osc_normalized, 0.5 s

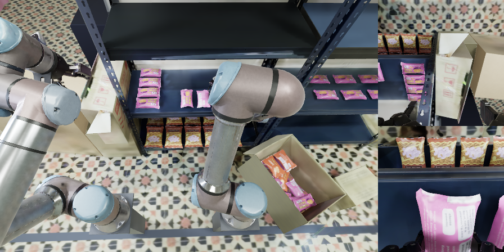R 612 -259 596, 49 0 -87, 0 100 0, 63. L 374 336 993, 50 1 -87, -3 100 -1, 88. Camera -147 -35 1507, 53 -3 -85, -3 -100 2

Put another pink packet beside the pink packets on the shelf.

[0.004, -0.001, -0.030, 0.000, 0.000, 0.000, -0.44, 0.000, 0.000, 0.000, 0.000, 0.000, 0.000, -1.00]
